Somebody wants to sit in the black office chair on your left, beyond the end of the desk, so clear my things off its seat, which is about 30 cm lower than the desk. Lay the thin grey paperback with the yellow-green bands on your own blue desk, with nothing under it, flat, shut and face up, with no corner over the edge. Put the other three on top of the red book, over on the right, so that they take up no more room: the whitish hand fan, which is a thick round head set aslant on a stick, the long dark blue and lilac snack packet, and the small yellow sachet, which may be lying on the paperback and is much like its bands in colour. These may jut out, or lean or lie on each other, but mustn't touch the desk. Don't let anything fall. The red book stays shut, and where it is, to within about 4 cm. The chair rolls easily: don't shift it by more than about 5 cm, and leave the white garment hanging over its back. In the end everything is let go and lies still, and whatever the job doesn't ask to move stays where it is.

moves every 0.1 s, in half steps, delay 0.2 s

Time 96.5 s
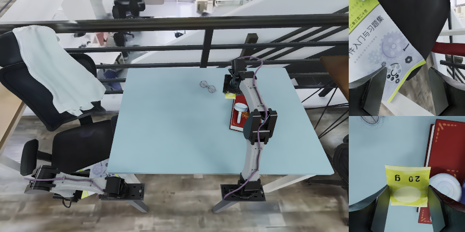C557 R582706424511584554598499481056 L358787328469554578527426562066

R551548521483504506490 L538504442536472481500
R542552512483502506490 L541504444538474481500
R535556507481500507490 L543504445538474481500
R527558506481500507490 L543504447538476481500
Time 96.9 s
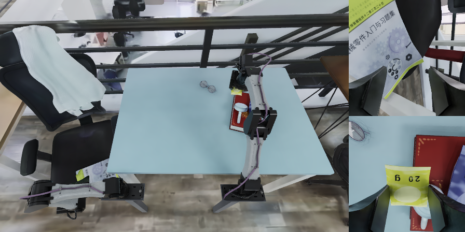C557 R592705429515583554597499474056 L360789316459546579510416554066

R523560505483498508490 L545506449538478481500
R520566497481498509490 L548508451538478481500
R517566494481498509490 L552510454539478478500
R529580508483500508490 L552526470537482479505
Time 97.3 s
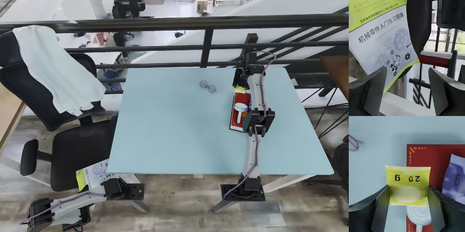C557 R596705432516583553596499472056 L362791305450539577498410543066

R540600514483500508490 L551540487536486481505
R534600509483500508490 L546530510530492484500
R524600501481498509490 L542540524526496486500
R510586499483496508490 L528548524521498491500
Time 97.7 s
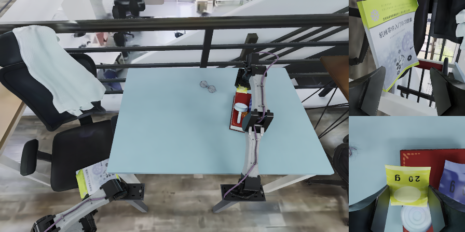C557 R601709435518583553595499469056 L365798295443533575487406532070

R500570502489494508490 L526544525517498494500
R498568502489494508490 L521540523515498494500
R500568502491494507490 L517532522514498496500
R500572502491494507490 L517536522514498496500
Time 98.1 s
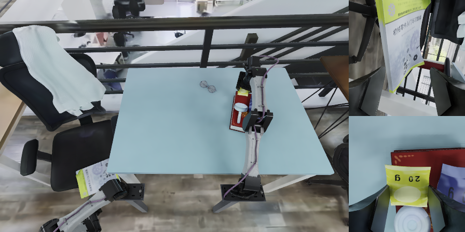C557 R604714434518585549595499468056 L367807296443531576485405527070

R501570504491494507490 L515532522512498496500
R501534510501494506490 L513520520512498496500
R506492525513494504490 L511514519510498497500
R505496522511494505490 L511512519510498497500
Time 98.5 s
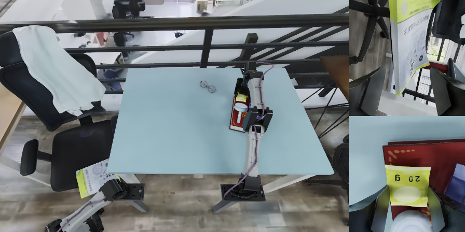C557 R603725432517590541595497468056 L368814297443531576484405526070

R504500514509494505490 L513514518510498497500
R504506512507496505490 L515514522511500494500
R503504510505496505490 L515514522511500494500
R504500516509496505490 L515512522511500494500
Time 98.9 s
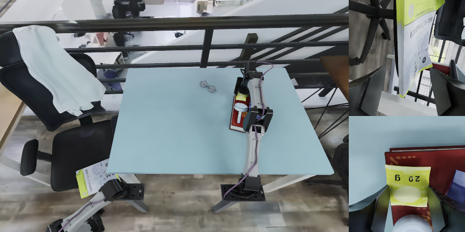C557 R604726433517589543595497469056 L367816296442531576484405526070

R506500513507496505490 L517506522511500494500
R504500512507496505490 L517502522511498494500
R503498510505496505490 L517498522511500494500
R503500510505496505490 L517496522512500496500
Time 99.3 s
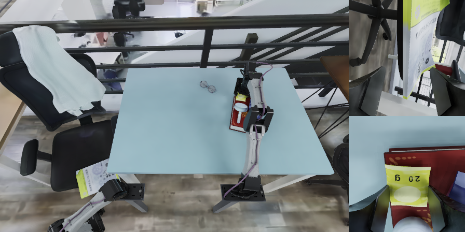C557 R604727434517588544595497469056 L367819297442531576484405526070

R503498508505496505490 L517496522512500496500
R503498508505496505490 L519494523511500494500
R503500506503496506490 L517496520509500495500
R501498504503496504490 L510496511506500497500
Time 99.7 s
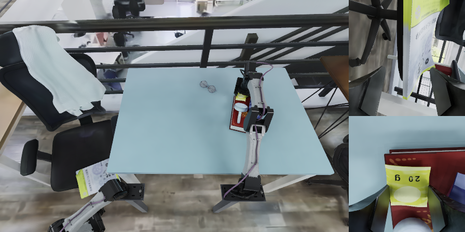C557 R604727434516588545595498469056 L367819297442529576484404525070

L505496505
R496498503 L505498505
L505498503
L505500503
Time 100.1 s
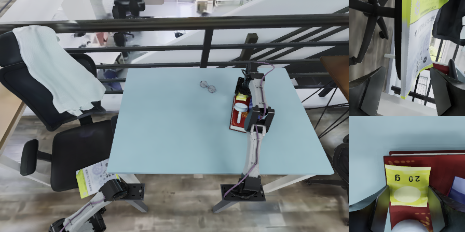C557 R605727435514588546595500470056 L368818298443528577483404522070

L504500501
hold
hold
hold
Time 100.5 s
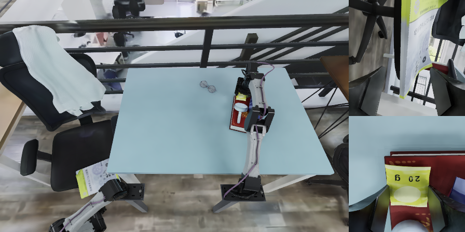C557 R604727435514588546596500470056 L368818299443528577483404522070

R498498500500500500527 L501500504
R500500500500500500527 L501500506
R500494500500500500524 L499500506500502500500
R500490500 L495502507
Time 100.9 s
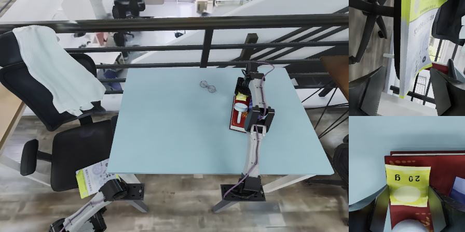C557 R604727435514588546596500470069 L368818299443528577482404522070

R500482500 L491502507498504502500
R500476500 L491502509498506502500
R497484494 L492502511498506502500
R498508486488500502500 L492500511
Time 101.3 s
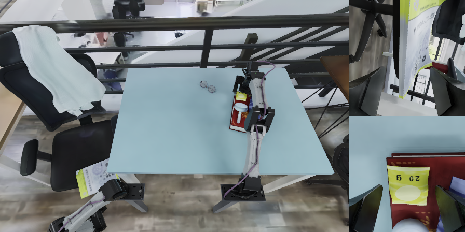C557 R605721437515585551596501470082 L369818301445528578483404522070

R496520472482500503500 L491500509498504502500
R496552468476500503500 L493500505
R494568469474500504500 L492502499
R497570476476500503500 L492502497
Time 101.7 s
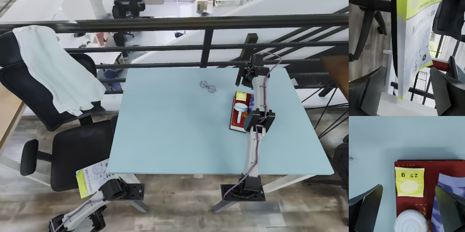C557 R605709438516581557596502471082 L368818303447528580483404523070

R497568482478500503500 L491502495
R498568484480500503500 L493502497
R498566486480500503500 L493502497
R498562488482500503500 L493502497
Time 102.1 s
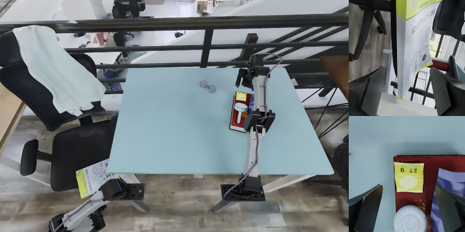C557 R605710436515582555596502471082 L368818303447528580483404523070

R499546490486500502500 L493502497
R499524494492500501500 L495500497
L495500497
R501490504 L496500499
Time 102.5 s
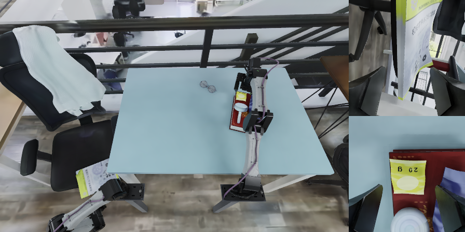C557 R604718434514587547596500470082 L368818303447528580484404523070

R501492504 L496500499
hold
hold
hold
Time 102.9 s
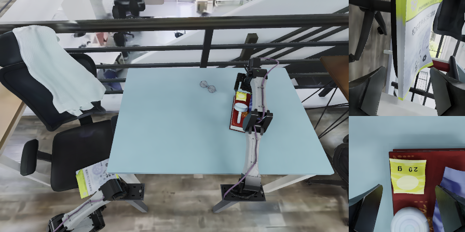C557 R604718434514587548596501470082 L368818303447528580484404523070

R500498500 L498500502
R500494498502500500500 L499500504500502500500
R499492496 L497500507500504500500
R499488494504498499500 L497500508
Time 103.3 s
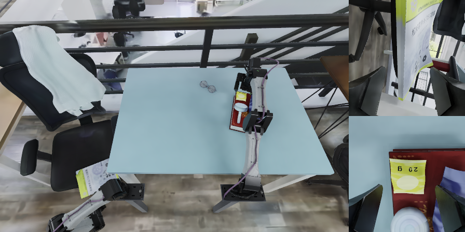C557 R604718434514587548596501470082 L367818303447528580484404523070

R498478488506496499500 L498500512500506498500
R498468484508496497500 L498500514500506498500
R496438484518494495500 L496500515500506500500
R500388514537494493500 L494500517500506500500
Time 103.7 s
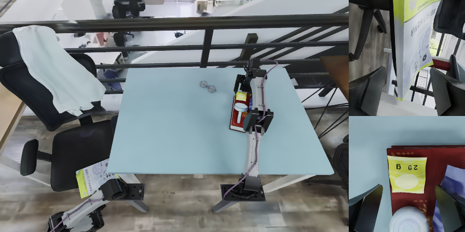C557 R604722430513590541596499471082 L367818305449528581484404523070

R499374504540492494500 L492500515500506500500
R497378490538492495500 L492500517500508500500
R494392469530492496500 L494500517500508500500
R492400455526492496500 L492500515500506500500
